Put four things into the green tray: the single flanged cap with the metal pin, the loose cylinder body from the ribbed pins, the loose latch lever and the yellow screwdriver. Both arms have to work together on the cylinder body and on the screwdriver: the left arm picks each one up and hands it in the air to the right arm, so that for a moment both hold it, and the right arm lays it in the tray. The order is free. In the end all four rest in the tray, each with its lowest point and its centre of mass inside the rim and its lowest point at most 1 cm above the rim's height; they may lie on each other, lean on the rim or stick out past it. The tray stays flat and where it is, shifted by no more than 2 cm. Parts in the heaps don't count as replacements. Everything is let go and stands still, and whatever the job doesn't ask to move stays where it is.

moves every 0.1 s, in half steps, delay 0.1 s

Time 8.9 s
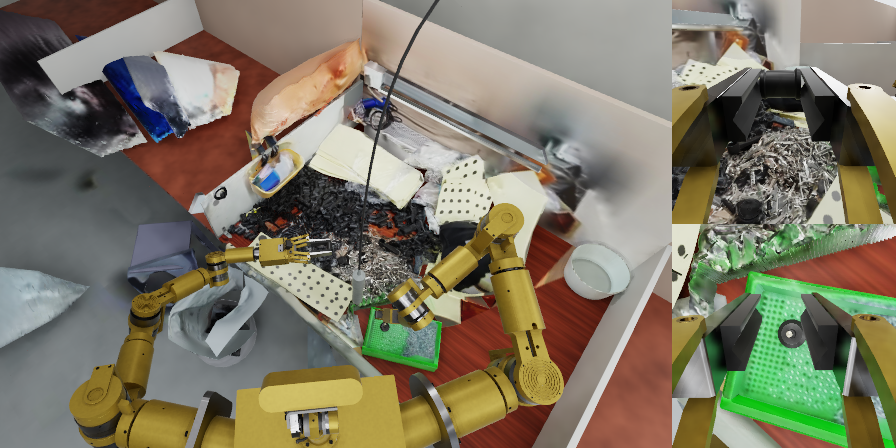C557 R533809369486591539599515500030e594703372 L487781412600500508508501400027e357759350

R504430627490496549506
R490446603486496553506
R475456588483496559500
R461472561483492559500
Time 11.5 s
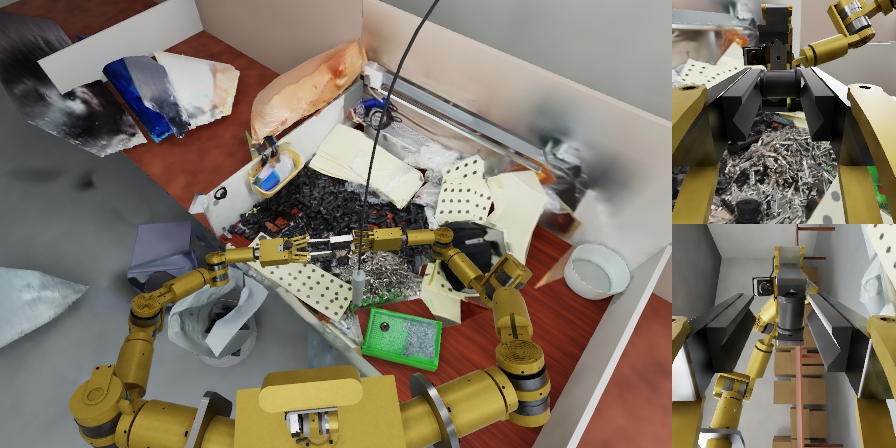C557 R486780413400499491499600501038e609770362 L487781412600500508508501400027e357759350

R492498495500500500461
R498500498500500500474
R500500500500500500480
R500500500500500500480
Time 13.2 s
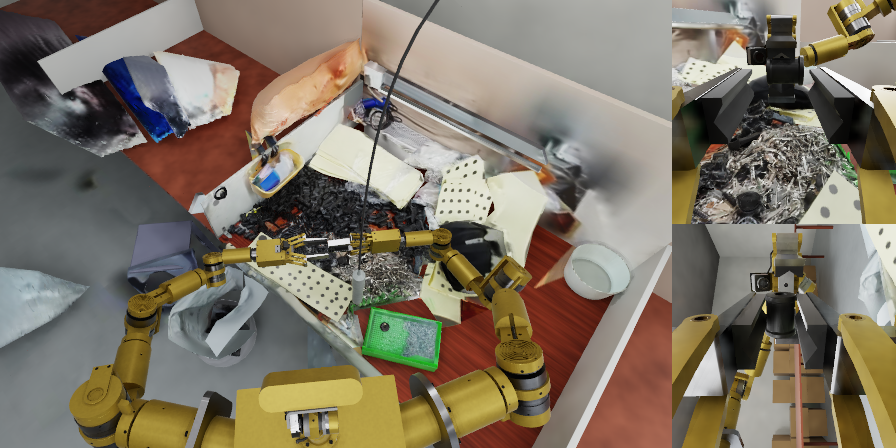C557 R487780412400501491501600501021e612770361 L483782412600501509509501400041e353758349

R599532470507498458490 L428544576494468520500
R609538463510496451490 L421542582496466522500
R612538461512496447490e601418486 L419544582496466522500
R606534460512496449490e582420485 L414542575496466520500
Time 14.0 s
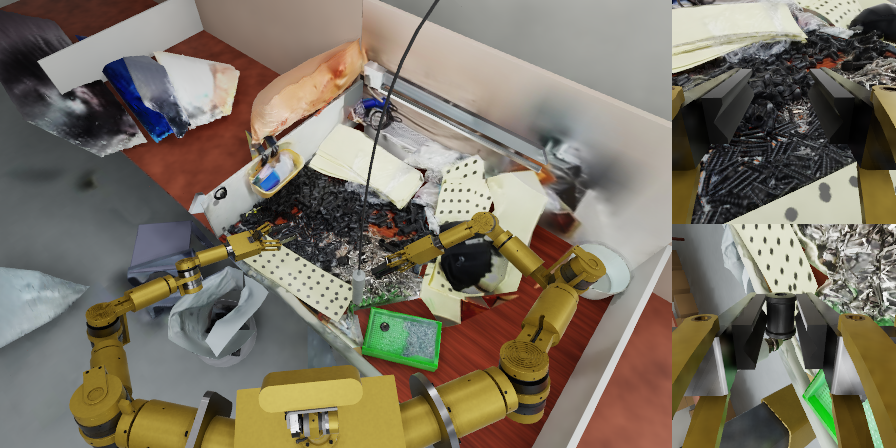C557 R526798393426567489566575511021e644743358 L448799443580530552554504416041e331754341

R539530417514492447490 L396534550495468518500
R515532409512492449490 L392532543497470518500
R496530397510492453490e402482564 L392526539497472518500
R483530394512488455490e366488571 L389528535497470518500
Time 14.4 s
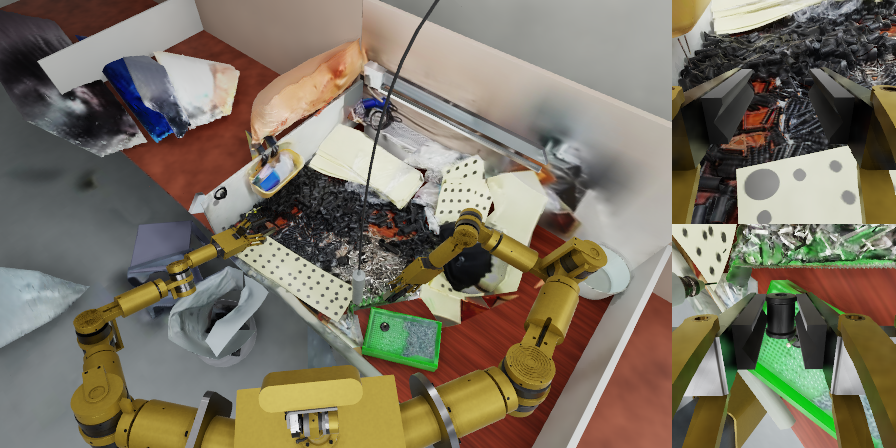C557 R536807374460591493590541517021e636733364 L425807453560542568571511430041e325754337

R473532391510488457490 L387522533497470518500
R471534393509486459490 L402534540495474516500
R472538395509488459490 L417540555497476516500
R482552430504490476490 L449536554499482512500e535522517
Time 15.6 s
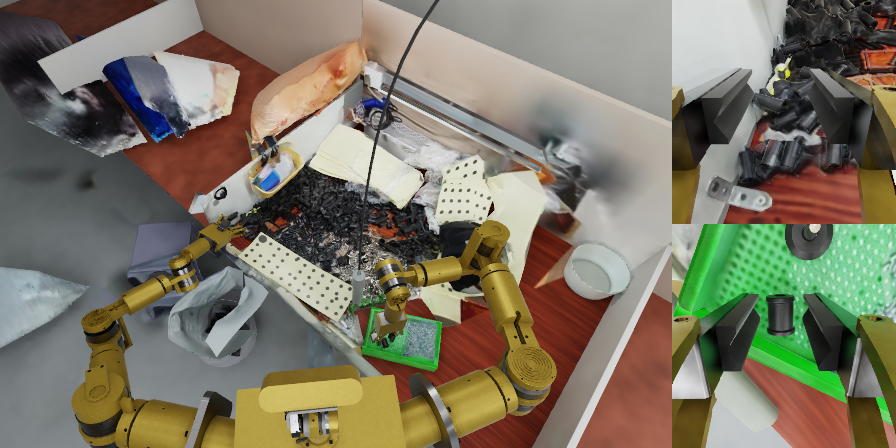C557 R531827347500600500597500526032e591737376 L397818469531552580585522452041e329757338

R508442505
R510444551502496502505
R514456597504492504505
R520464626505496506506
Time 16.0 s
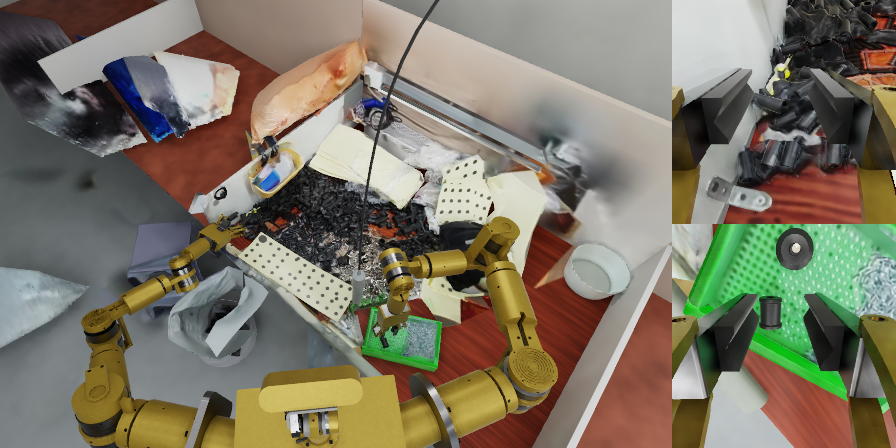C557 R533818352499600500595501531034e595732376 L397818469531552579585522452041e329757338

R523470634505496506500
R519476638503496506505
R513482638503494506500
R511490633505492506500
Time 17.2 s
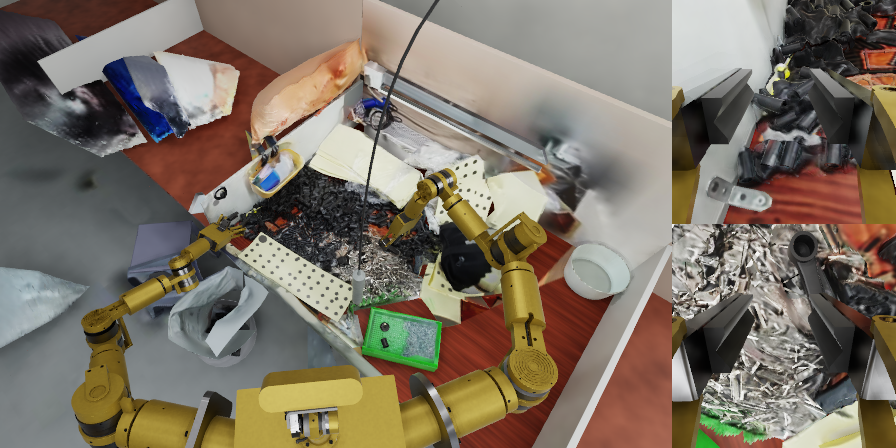C557 R542817438480598509580511558040e601730376 L397818469531552579585522452041e329757338

R501510556500498506500
R496500528
R496498504
hold
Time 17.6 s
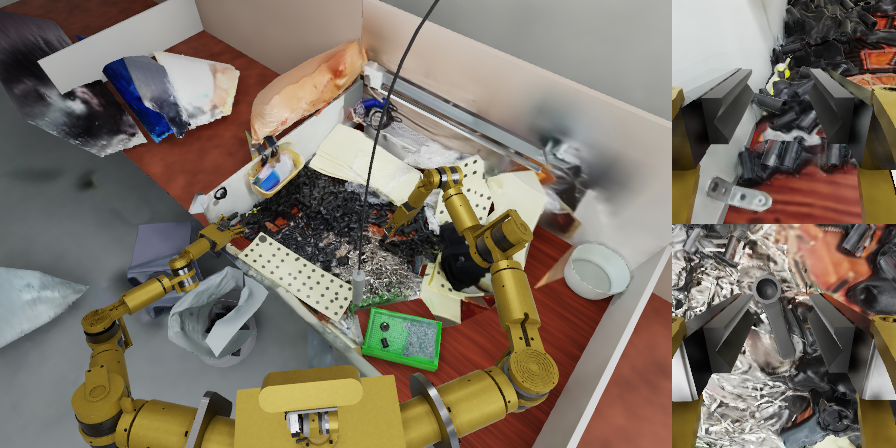C557 R542818446478597509580512559040e593728377 L397818469531552579585522452041e329757338

hold
hold
hold
R488520499 L512506525498498500460
R474538496498500502500 L524512550496498502460
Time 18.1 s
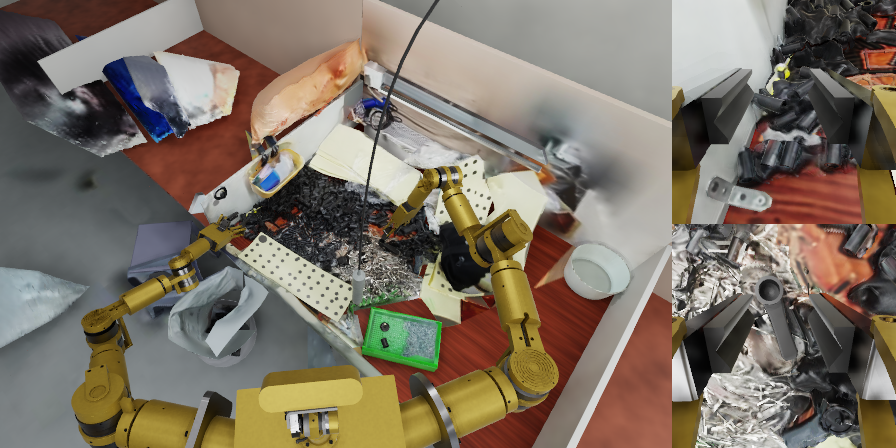C557 R541818446478597509579512559040e593728377 L397819470530553579585522453035e331756340

R474544496 L535508567496498504472
R478544496 L542500576496496502492
R486536497 L541504564
R492528497 L536506555500500502500
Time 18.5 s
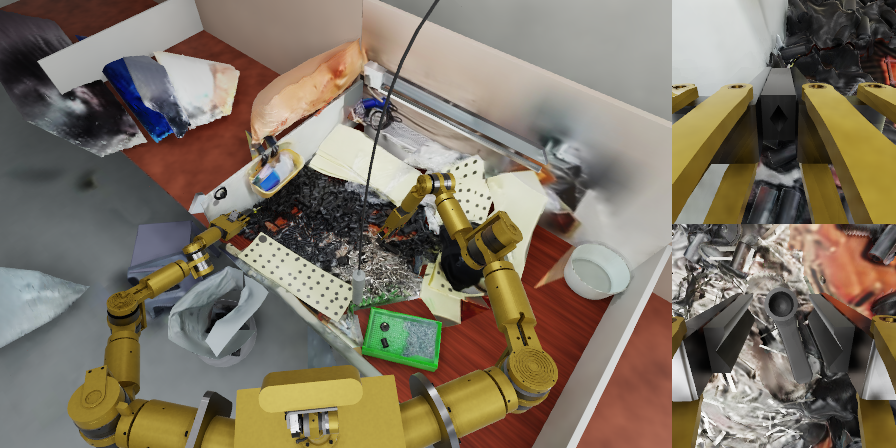C557 R537825446477597509580514559040e588731377 L403824482528557577586520454000e347751350

R494522500 L524516544
R494518500 L519514540
R496510500498500502460 L508508521
R498504500500498502460 L503498506500504506500e529482508
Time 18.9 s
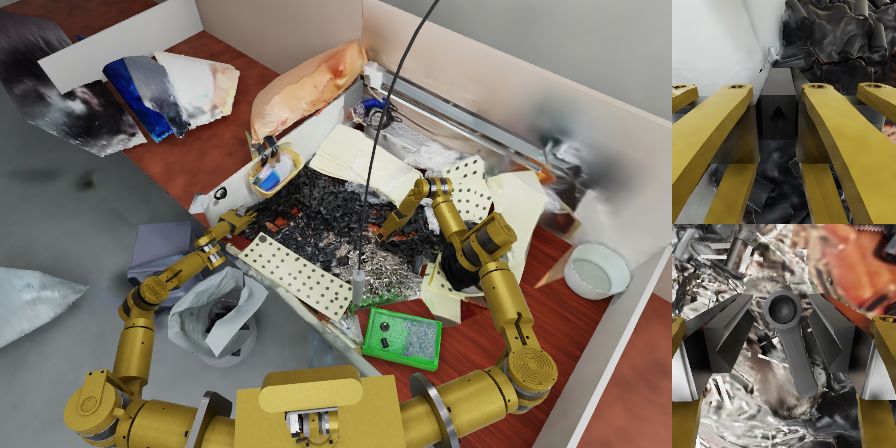C557 R536831445476597508579515559028e585732376 L408828490527557577587520454000e366745357

R496500500500500500473e504504500 L502492504e506494502
R500504498500500500474 L498498504
R498502498500500502474
R504502498500500500474e496492500
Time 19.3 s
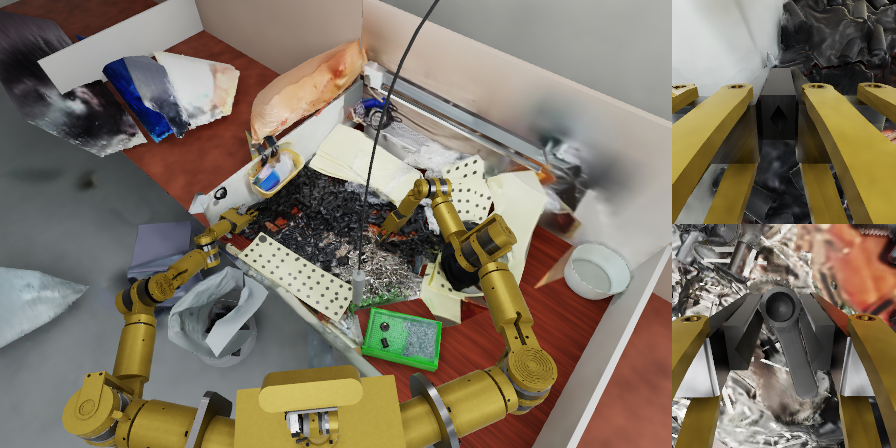C557 R534830446475596508579516560026e585733376 L407828491527558577587520454000e370743358

Re494492500
R506500502
hold
R496496502
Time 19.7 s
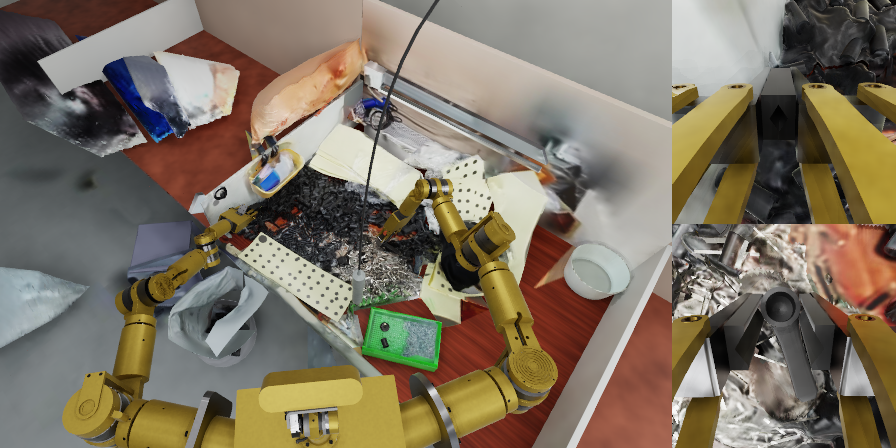C557 R536830446476597508579515559026e585732376 L408828491527558577586521454000e370743358

R500496502
hold
hold
hold
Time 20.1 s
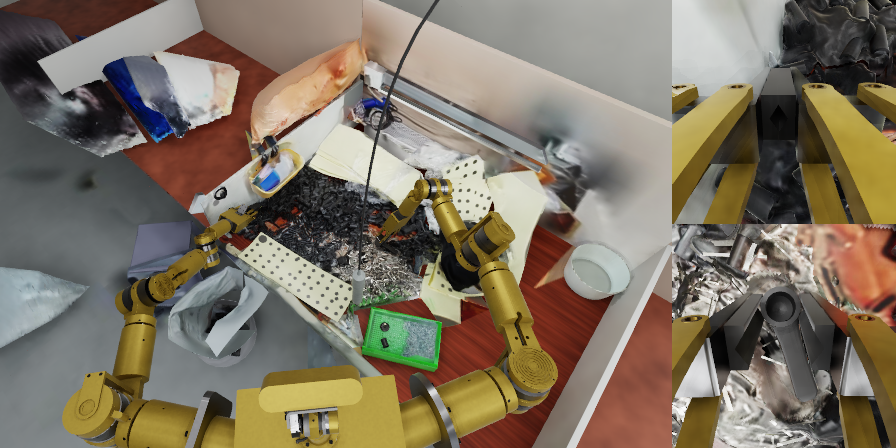C557 R535830445476597508579515559026e585732376 L408828491527558577586521454000e370743358

hold
hold
Re488494499 L500508500
Re488494499 L500516502
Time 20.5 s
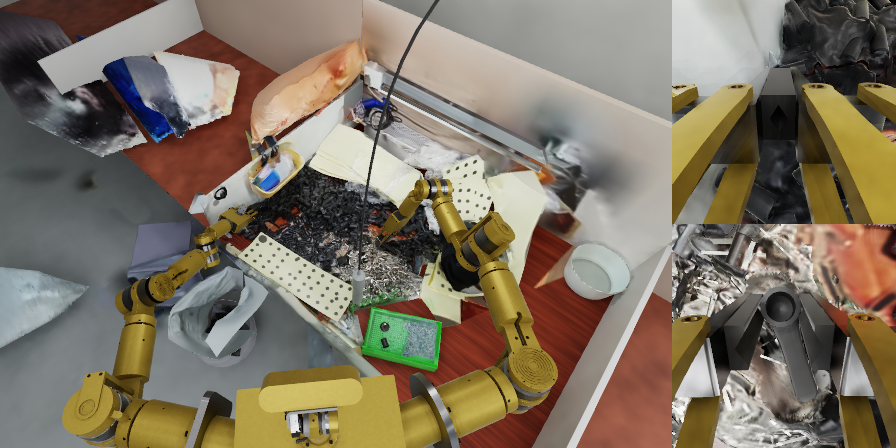C557 R535831445475597508579516559026e585732376 L408828491527558577586521454000e370743358

R504500502 L498520500
L498522496
L493514489498500500500
L489506483496500502500
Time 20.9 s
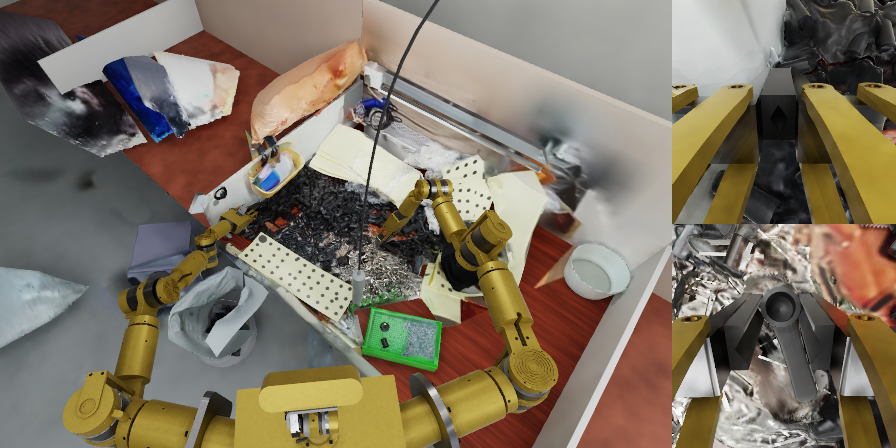C557 R535831445476597508579515559026e584731376 L408830492527557577586522453000e372745357

L489498483
L487498485496498498500
L491502489496496496500e480490500
L494498498
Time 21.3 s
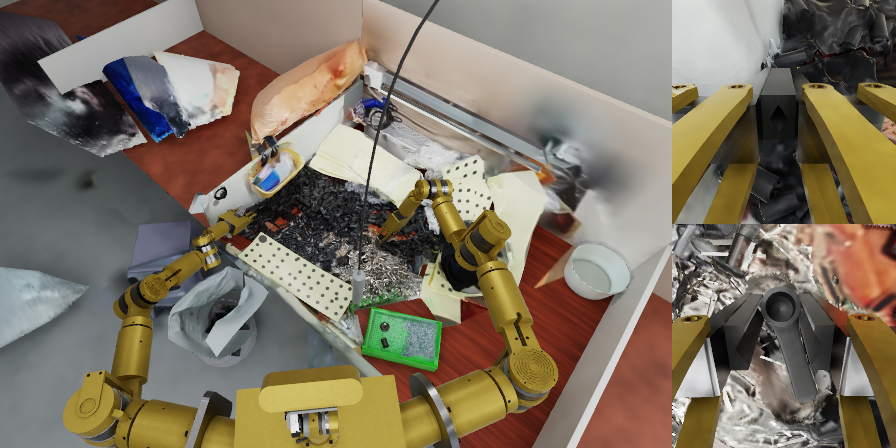C557 R535831445475597508579515559026e584731376 L406829489527559576586522453000e365743357

hold
Le506492502
Le508490505
Le510488505
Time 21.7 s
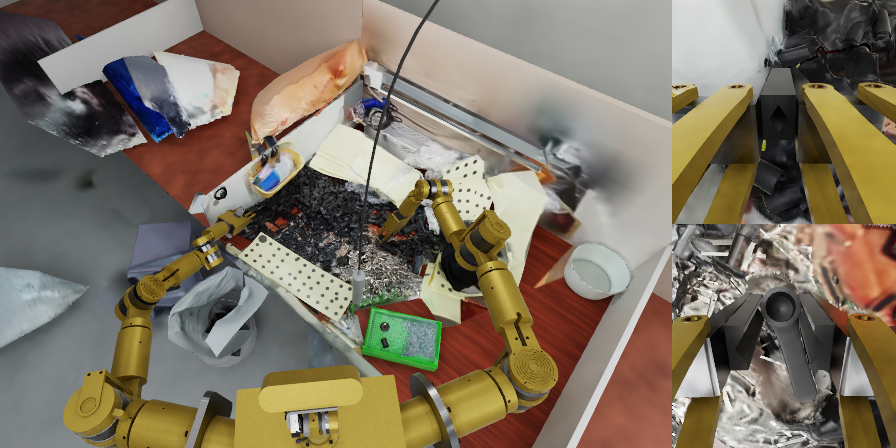C557 R535831445475597508579515559026e584731376 L405829488527559576586521454000e363744356

Le508488505
Le510488505
Le510488505
Le510488505
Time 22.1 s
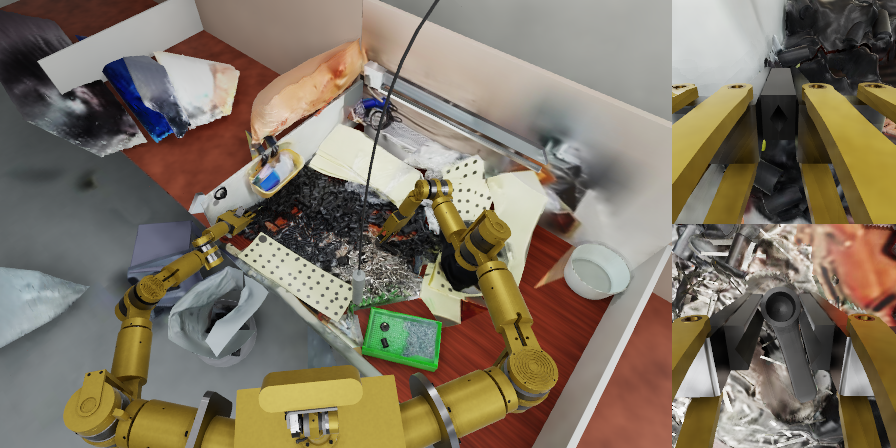C557 R535831445475597508579515559026e584730376 L405829489527559576586521454000e364744357

Re490496499 L505496508497496492500e529484508
Re490496499 L512492519495492484500e559478513
R506502500 L518492522495492484500
L511500517496500496500
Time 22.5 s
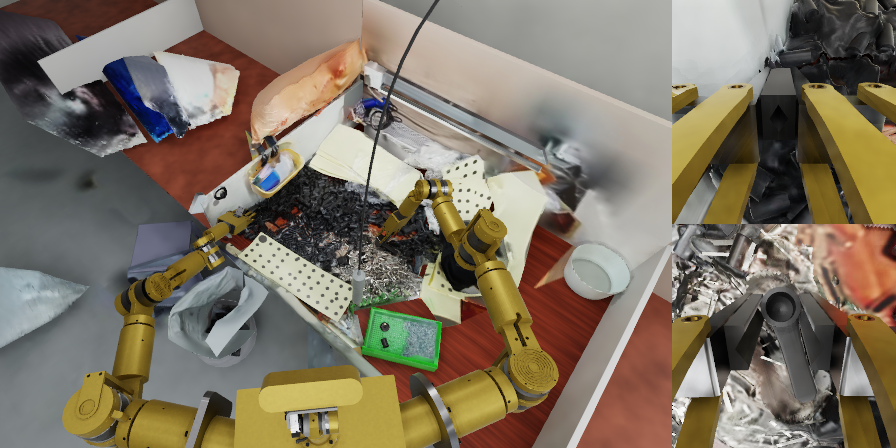C557 R535831445476597508579515560026e583730376 L406830490528558577591510459000e370744357

L505514508
L500522502500502506500
L501516490
L499506482496502500500
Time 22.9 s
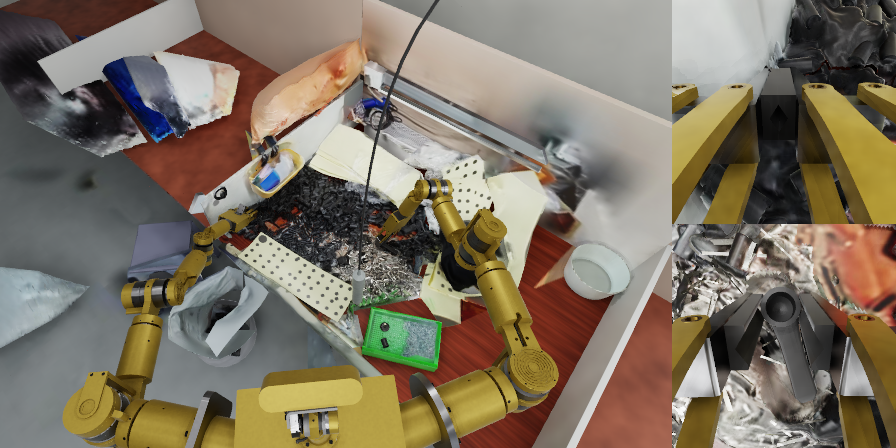C557 R535831445475597508579515559026e583730376 L407831492528558576591510459000e376747357

L501494482493500491500
L493494485496500496500
L493494485496498496500
L495496482495498494500
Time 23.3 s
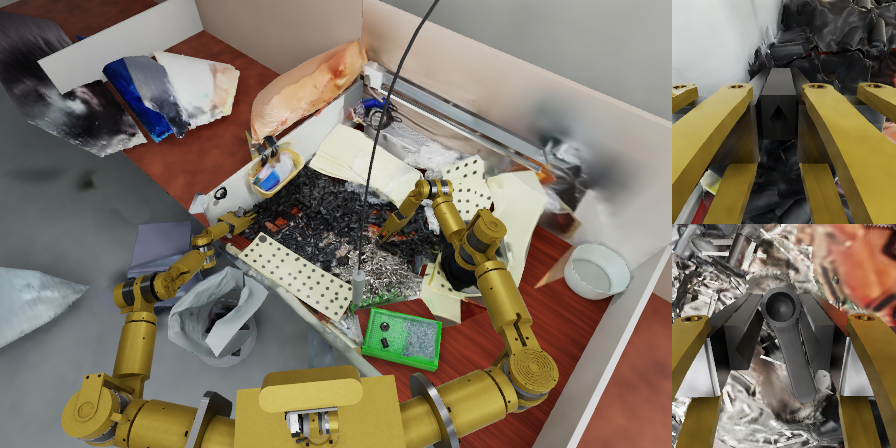C557 R535831445475597508579515559026e584730376 L407831488530560574590507458000e372740358

L495496484494500496500e464482499
L493496485494498496500e466486499
L493478489
L502458496
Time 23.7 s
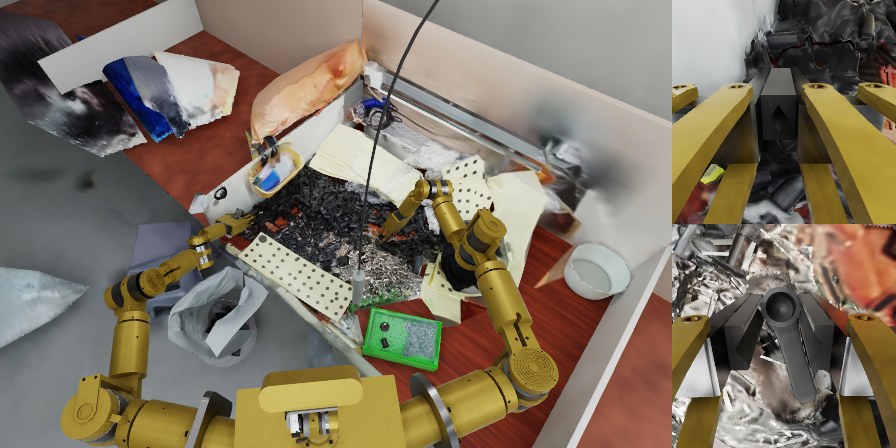C557 R535831445475597508579515559026e584730376 L406831484531562572591503458000e365736359

L502450494498496498514
L503448492498496500509
L497458484494486498531
L492468475492478497523e445508485
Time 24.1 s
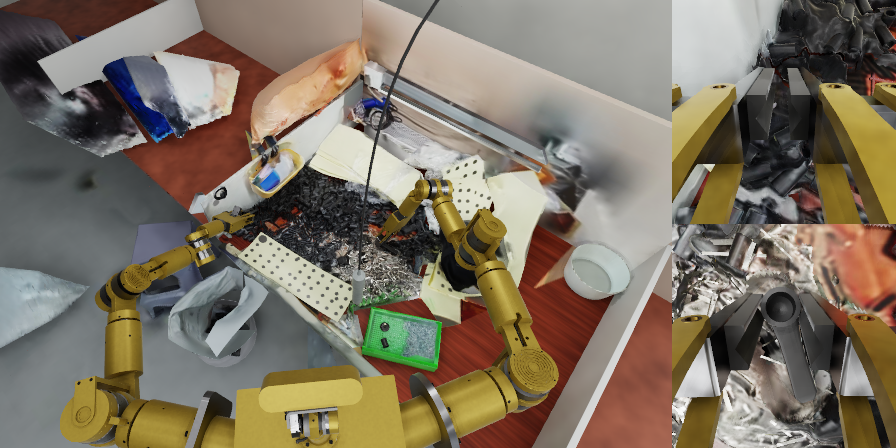C557 R535831445475597508579515559026e584730376 L405821481526565571593502463016e357730358

L501480486496488496515
L504492498
hold
hold
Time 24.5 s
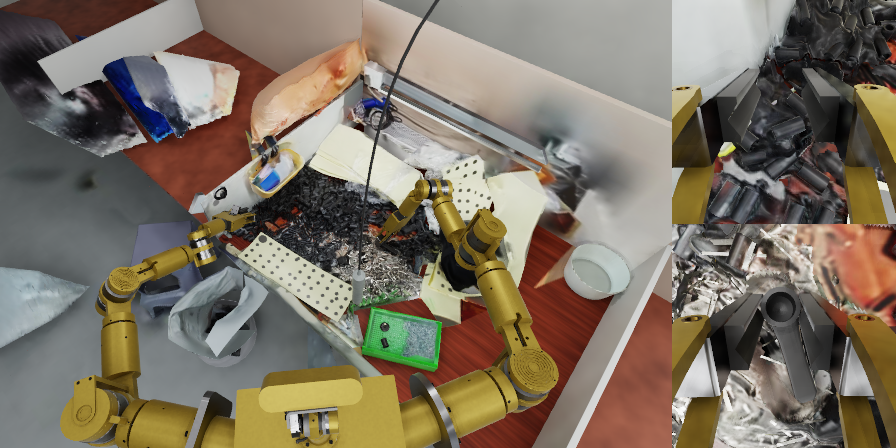C557 R535831445475597508579515559026e583730376 L405820479523567571595500469031e352731356

hold
Re486496499 L507512515502506498469
Re486496499 L512528529504510498469
R508502503 L509534533504508500481
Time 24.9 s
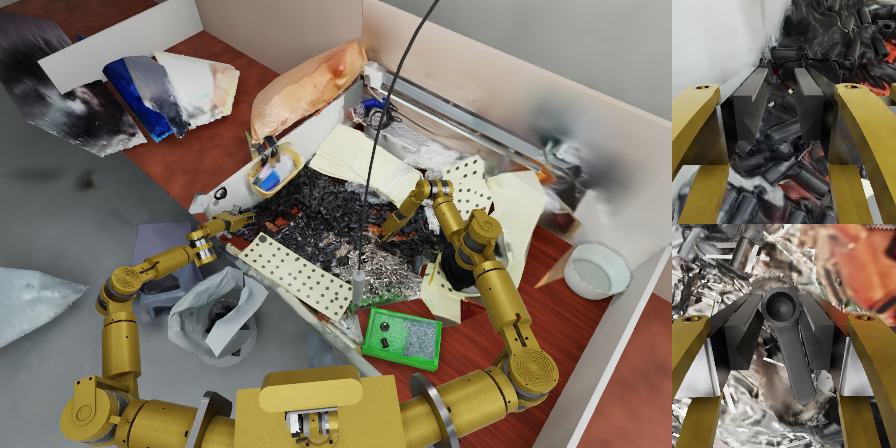C557 R535831445474596508579516559026e583729376 L405823480526566570594499466010e355731357

R502498504 L514534531504508500500
R498496504 L505532516500506502500
R500496504 L500530504499508508500
L500520502
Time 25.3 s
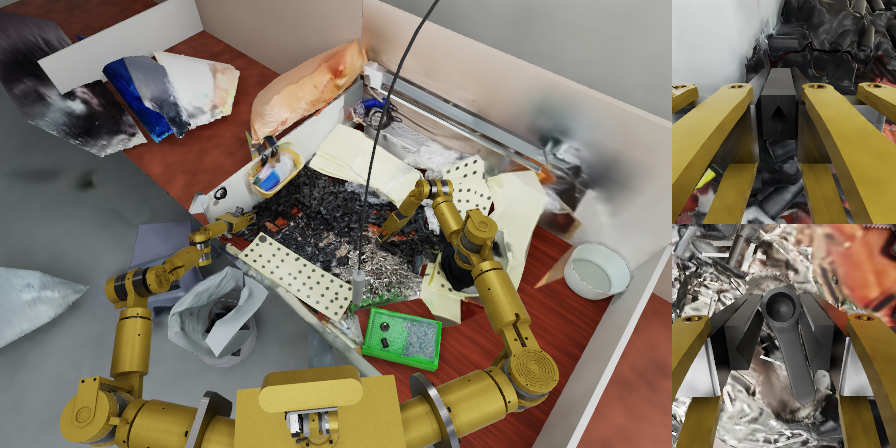C557 R535831445475597508579515559026e582729376 L406830486529564571593500462000e371734360

L502520500
L498514504
L491504509
L489500511
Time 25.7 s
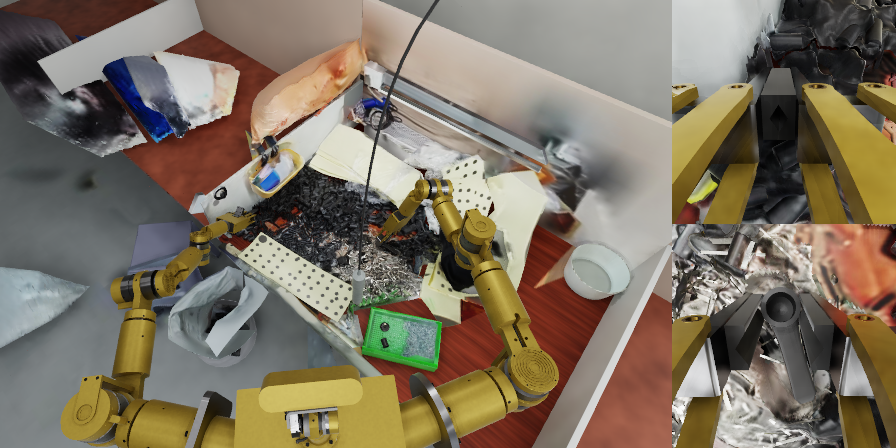C557 R535831445476597508579515559026e582729376 L406832486530564571592499462000e373738359

L489502513
L493486507500500502514
L498470500500500502506
L509458493500500500524
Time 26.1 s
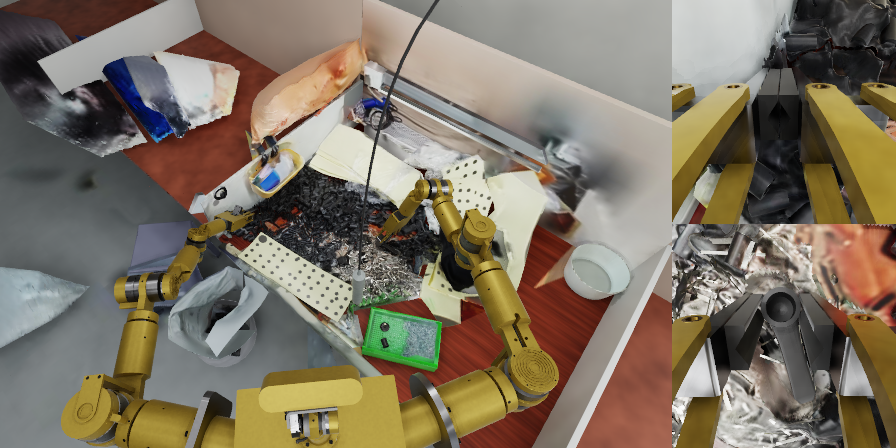C557 R535831445476597508579515559026e582729376 L405832487529565570592500462004e374740359

L515460485500500498519
L511476491500498498514
L504490498
hold
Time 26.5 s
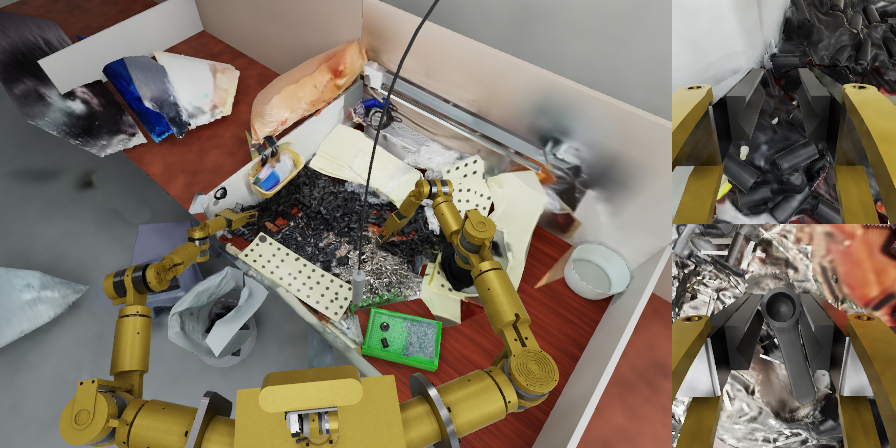C557 R535831445476597508579515559026e582729376 L407826486529564571592500462024e371730360

hold
hold
Re484500497 L500512498500500500476
Re484500497 L500524496500500498476
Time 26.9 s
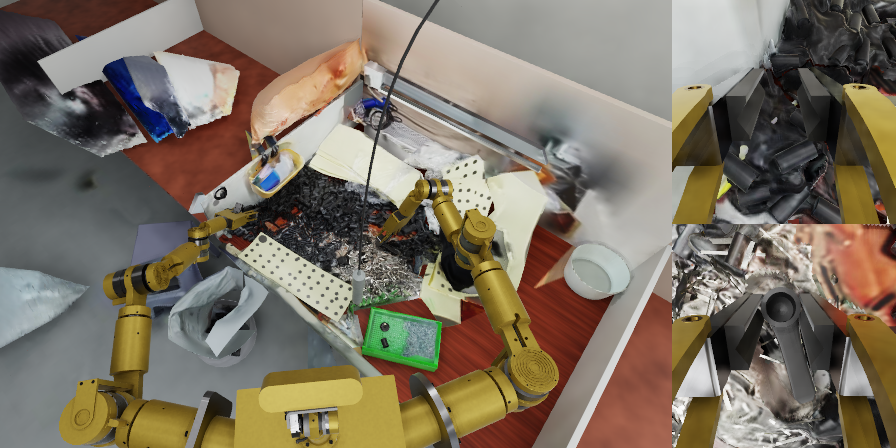C557 R535830445475597508579516559026e582729376 L407825486529564571592500462019e371730360

R508504501e486502497 L502524496500500498487
Re486502497 L500526496
Re486502497 L500522498
R498498504e486502497 L500520498
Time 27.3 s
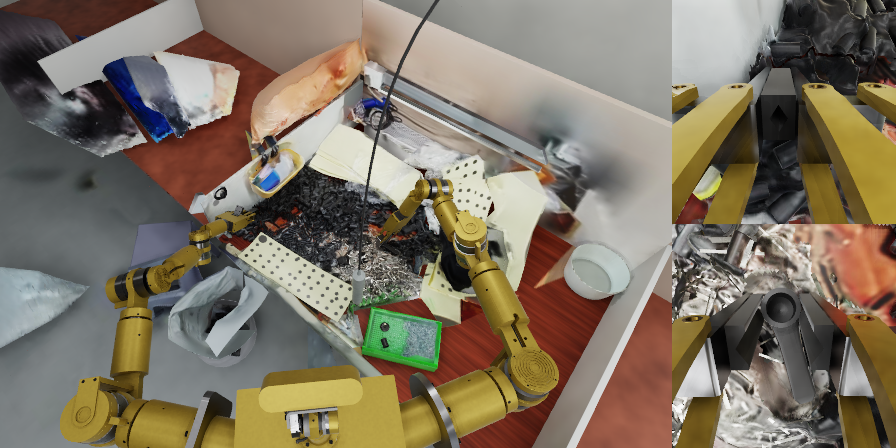C557 R535830445476597508579515560026e582728376 L406829485529564571593500462000e371734360

Re486502497 L500520498
L500520498
L498514502
L496506506
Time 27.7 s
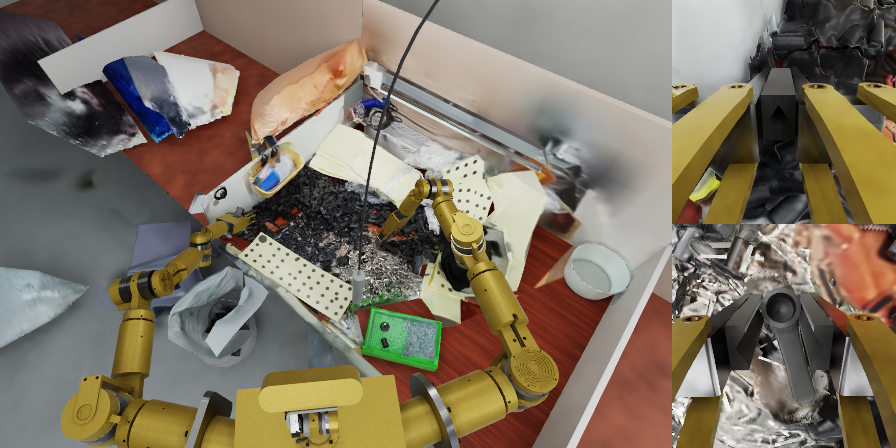C557 R535830446476597508579515559026e581728376 L406832486529563572593499463000e372738359

L495504508
L495502510
L495502510
L495504508
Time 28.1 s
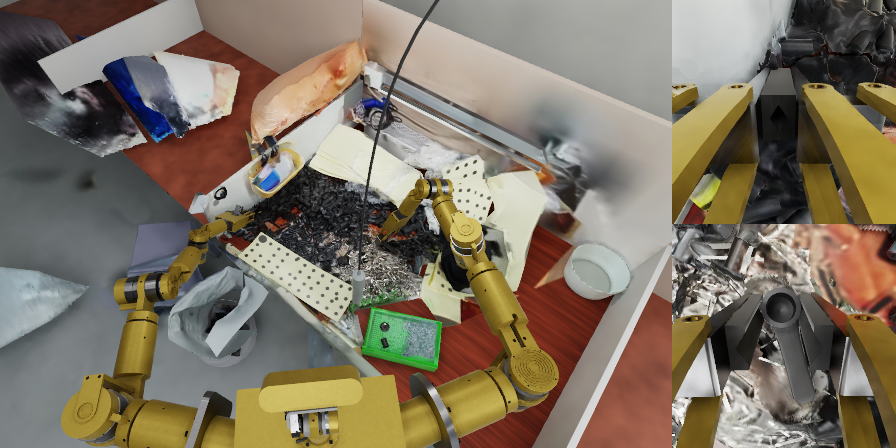C557 R535830446475597508579515559026e581728376 L405832488530563572593499463000e374741359

L498492502
L502480498
L508468497500500498514
L506466497500500500511
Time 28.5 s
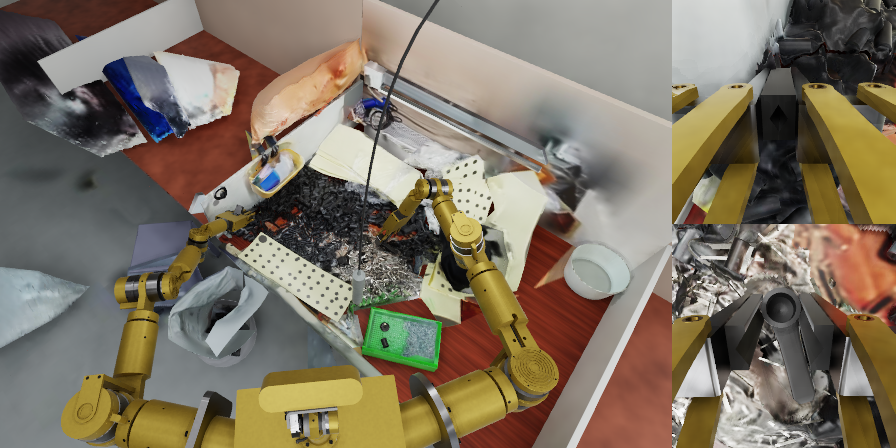C557 R535830446475597508579515559026e581728376 L405832488529564571592500462000e375740359

L507470493498500498523
L508466495500500498514
L502480498500498500509
L502490500
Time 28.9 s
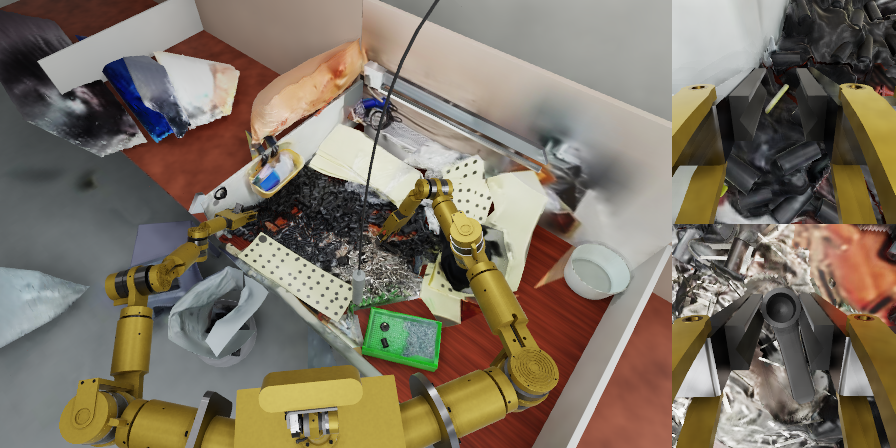C557 R535830446475597508579515559026e581728376 L407826486529564571592500462023e372731360

hold
hold
hold
hold
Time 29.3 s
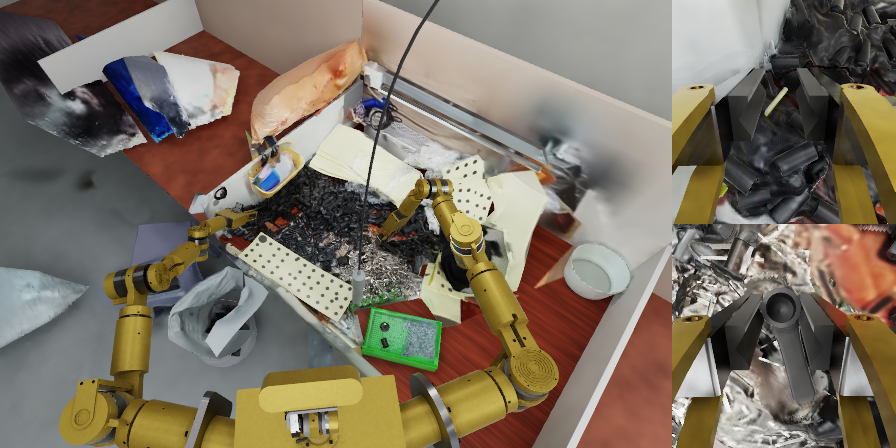C557 R535830446475597508579515559026e581728376 L407825486529565571592500462023e372731360

L505510510507506507500
L508520519515512513500
L505536506507506507500
L498542500
L498534500
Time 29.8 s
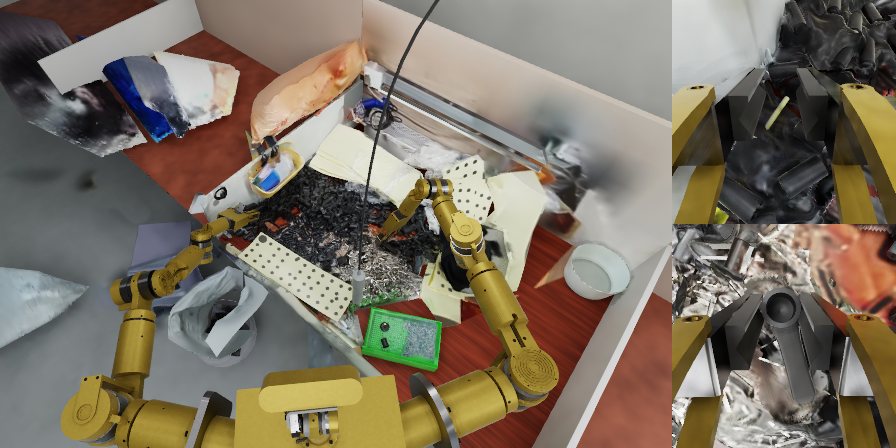C557 R535830446475597508579515559026e581728376 L409828488530561573590507457023e372737359

L500500500500500500500
L500500500500500500500
L495486514500496494500
L496508502
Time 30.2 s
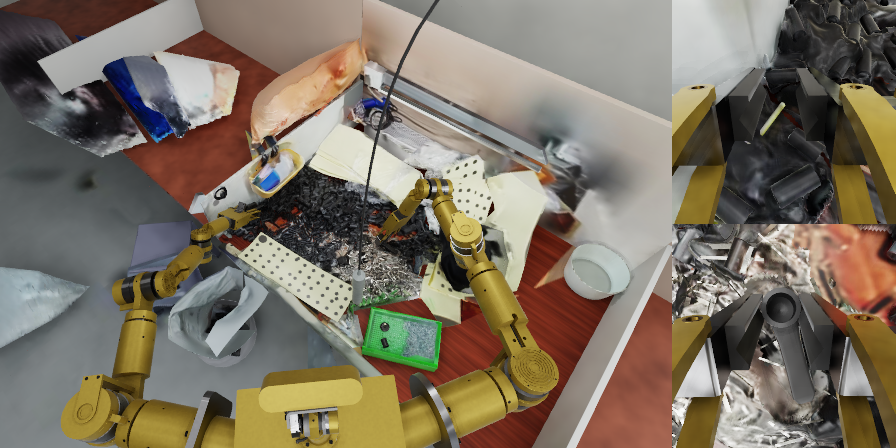C557 R535830446475597508579515559026e581728376 L410827490531560574591504458022e373738359

L484504501
L496488500
L492484499
L496482502e488482501
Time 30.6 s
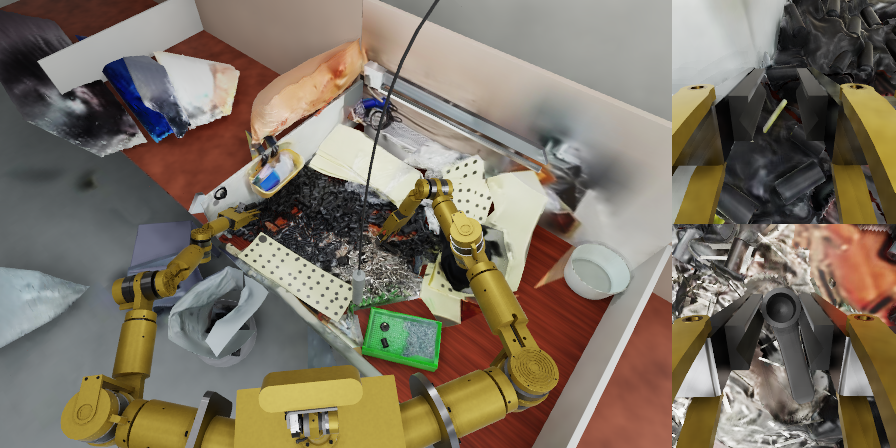C557 R535830446475597508579515559026e581728376 L409827489530561573590506458023e373738359

L500492502
hold
hold
hold
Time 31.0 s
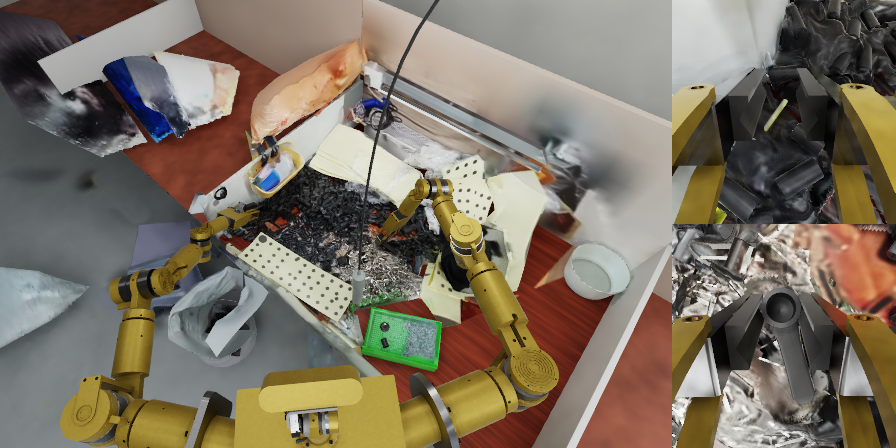C557 R535830446475597508579515559026e581728376 L408826489530561573591505459023e372736359

hold
L494502498502502504500
L488506495502504506500
L486508495500502504500
L486510495500502506500
L490512497
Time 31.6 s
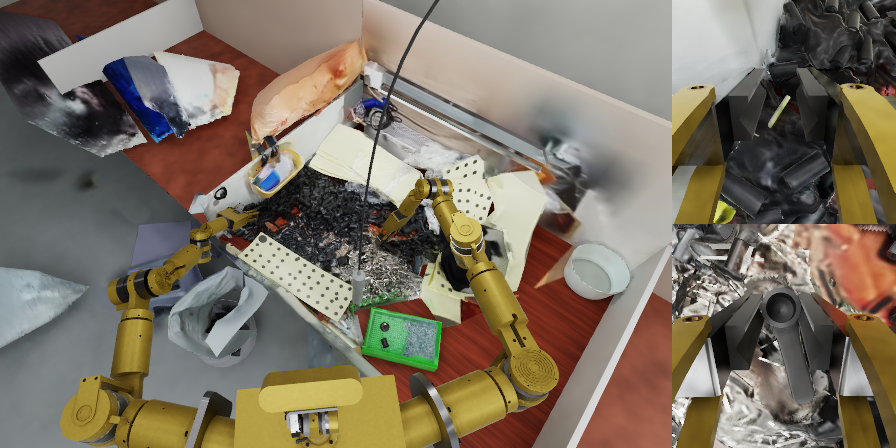C557 R535830446475597508579515559026e581728376 L408826488530562573589510455023e371735359

L492516501
L494518502
L500500500500500500500
L500500500500500500500
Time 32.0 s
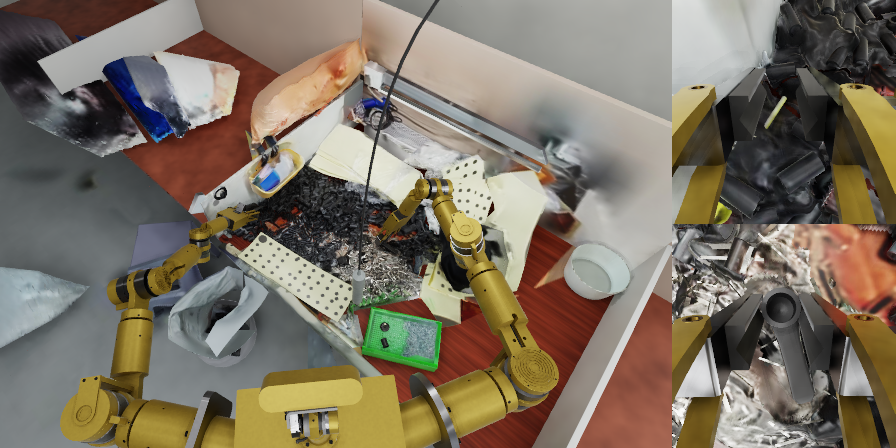C557 R535830446475597508579515559026e581728376 L409825488531562572589509454023e371735359

L502504498
hold
hold
hold
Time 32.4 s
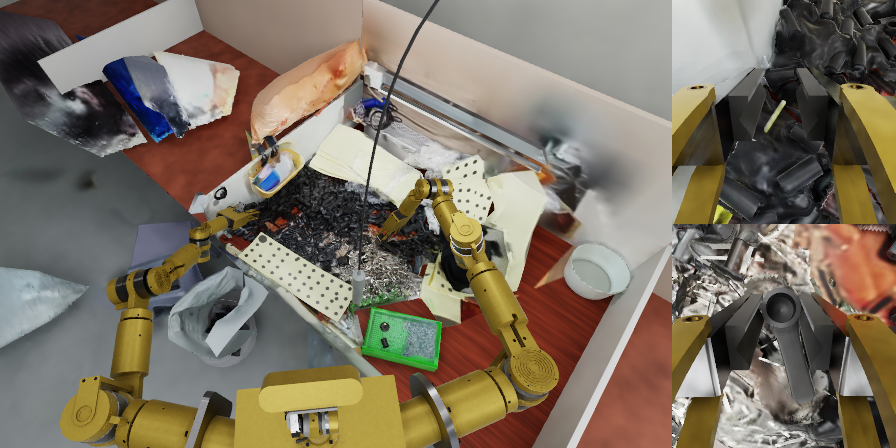C557 R535830446475597508579515559026e581728376 L409825488531561573589508455023e370735359

hold
L496508496501500510500
L493514493503500518500
L496514496503500512500
L498518498502500506500
L496524498
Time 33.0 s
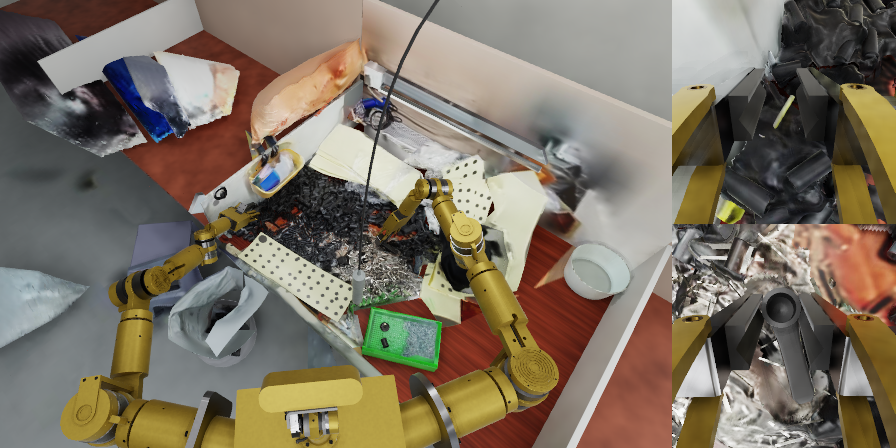C557 R535830446475597508579515559026e581728376 L407827488525562574588518455023e370735359

L500520500
L500520500
L500520500
L502520498
